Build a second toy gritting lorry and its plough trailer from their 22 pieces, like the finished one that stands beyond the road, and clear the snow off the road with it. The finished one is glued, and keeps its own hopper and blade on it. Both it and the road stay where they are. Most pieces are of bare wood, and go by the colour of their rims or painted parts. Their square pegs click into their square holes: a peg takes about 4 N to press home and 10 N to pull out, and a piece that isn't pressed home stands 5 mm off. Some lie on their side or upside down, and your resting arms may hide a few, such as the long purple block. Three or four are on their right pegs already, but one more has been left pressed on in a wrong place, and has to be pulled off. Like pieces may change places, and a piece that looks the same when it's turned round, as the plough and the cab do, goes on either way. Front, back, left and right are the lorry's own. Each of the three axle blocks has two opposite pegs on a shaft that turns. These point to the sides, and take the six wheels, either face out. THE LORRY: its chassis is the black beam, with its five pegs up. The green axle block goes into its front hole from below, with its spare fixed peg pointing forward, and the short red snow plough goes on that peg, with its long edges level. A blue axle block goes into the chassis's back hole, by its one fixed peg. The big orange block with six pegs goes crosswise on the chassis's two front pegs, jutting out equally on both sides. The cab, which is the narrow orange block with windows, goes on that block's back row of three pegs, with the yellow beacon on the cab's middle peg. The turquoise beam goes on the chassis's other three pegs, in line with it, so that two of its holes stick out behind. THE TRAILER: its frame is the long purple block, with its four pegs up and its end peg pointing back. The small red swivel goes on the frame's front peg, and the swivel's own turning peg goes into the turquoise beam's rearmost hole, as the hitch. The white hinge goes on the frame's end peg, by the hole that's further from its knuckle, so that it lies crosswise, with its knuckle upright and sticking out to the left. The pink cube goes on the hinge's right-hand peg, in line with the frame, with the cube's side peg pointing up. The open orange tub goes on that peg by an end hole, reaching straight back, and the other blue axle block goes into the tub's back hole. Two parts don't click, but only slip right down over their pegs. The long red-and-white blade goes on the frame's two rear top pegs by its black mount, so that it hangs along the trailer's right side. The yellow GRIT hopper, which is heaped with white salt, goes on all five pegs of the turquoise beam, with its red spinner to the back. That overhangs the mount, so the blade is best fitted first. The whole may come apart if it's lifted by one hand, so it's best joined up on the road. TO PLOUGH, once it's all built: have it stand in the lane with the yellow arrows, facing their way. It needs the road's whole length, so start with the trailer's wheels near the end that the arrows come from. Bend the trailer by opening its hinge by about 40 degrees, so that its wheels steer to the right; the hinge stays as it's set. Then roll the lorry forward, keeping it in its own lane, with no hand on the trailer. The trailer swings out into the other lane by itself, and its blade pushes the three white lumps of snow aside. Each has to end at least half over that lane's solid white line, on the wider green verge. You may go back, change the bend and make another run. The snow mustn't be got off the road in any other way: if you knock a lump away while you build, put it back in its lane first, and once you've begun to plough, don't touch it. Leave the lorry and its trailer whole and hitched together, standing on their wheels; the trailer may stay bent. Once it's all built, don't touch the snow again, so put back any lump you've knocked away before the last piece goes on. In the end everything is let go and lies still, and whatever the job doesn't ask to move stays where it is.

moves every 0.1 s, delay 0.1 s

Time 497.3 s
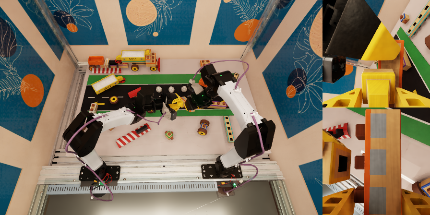C560 R535687357455589499582542538042 L525683364596520520491590457031

R513505506502502493490 L488501489499503501490
R513505507503502493490 L489502489499503501490
R513505507503502493490 L490500489499503501490
R513505507503502493490 L490499490499503501490
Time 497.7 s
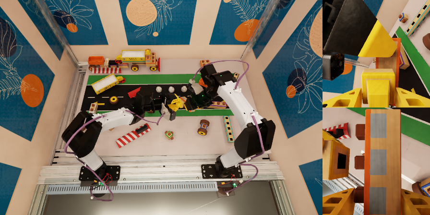C560 R535687357455589499582542538042 L524684363596521520490589456030

R513505506502502493490 L491498490499503501490
R513505506502502493490 L490498490499503501490
R513505506502502493490 L491498490499503501490
R513505506502502493490 L491498490499503501490
R513505506502502493490 L491498490499503501490
R513505506502502493490 L491498490499503501490
R512505507502502493490 L491498490500503501490
R513505507503502493490 L492499491
R512505506502502493490 L494502494
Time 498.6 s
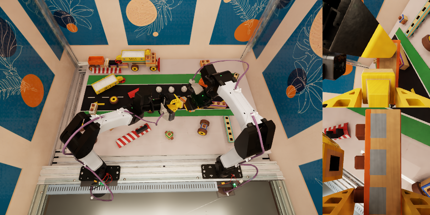C560 R535687357455589499582542538042 L523682362596520519490589456031

R512505506502502493490 L496505495
R511505506502502493490 L496506496
R511505506502502493490 L496505496
R511505506502502493490 L496505496
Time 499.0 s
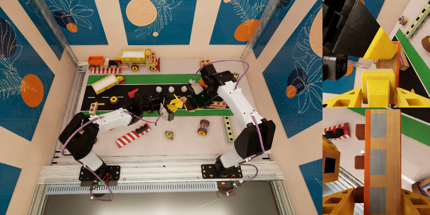C560 R535687357455589499582542538042 L522682362596520519490589456031

R512505506502502493490 L496505496
R512505506502502493490 L496505496
R512505506502502493490 L497504497
R511505506502502493490 L497504497
R511505506502502493490 L497503497
R510504506502502494490 L497502497
R509504505502502495490 L497502498
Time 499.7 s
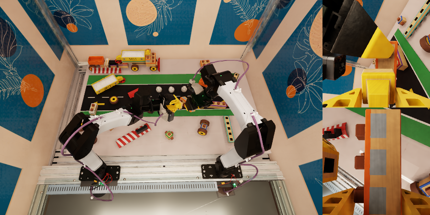C560 R536687358456590500583541538042 L522683361596521518489589456030

R509504505502502495490 L497502498
R509504505502502495490 L498502498
R509504504501502495490 L498502498
R509504504501502495490 L498502498
R509504503501502495490 L499505498499500504490
R509504504501502495490 L500508499498500507490
R509504504501502495490 L501508500497499509490
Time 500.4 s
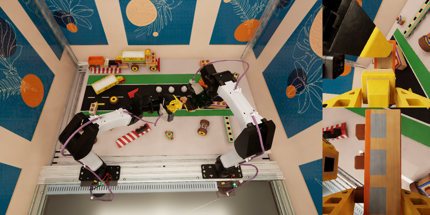C560 R536688358456590500583541538042 L522684361596524518487588455031

R509504504501502495490 L503503502499499507490
R509504504501502495490 L506497505501499504490
R509504504501502495490 L505496506502498502490
R507503504501501496490 L505496506502498501490
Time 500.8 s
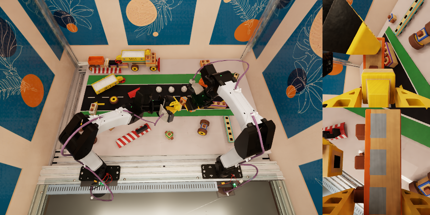C560 R537688358458591500584539538042 L522686361594529516482586452031

R505502503501501497490 L504497505502498501490
R503501502 L504497505502498501490
R502501502 L504497505502498501490
L505497505502498501490
